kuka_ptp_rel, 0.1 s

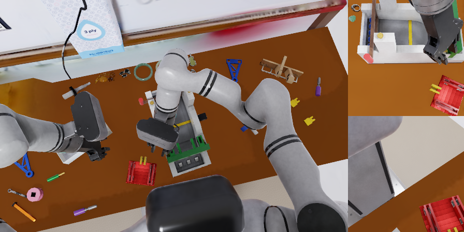R joints 78 108 -110 -58 -95 -102 93, 234 29 156, -39 24 -89, 57 82 -3, 29. L joints -50 -65 92 110 80 107 -163, 266 165 267, 3 -26 -97, -99 -10 0, 27. Camera 118 7 975, 25 -6 -97, -22 -97 0

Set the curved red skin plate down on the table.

R: PTP_REL {A1 2.69, A2 0.80, A3 -0.84, A4 2.91, A5 -1.06, A6 0.82, A7 -3.81}
R: GRIP(29.0)
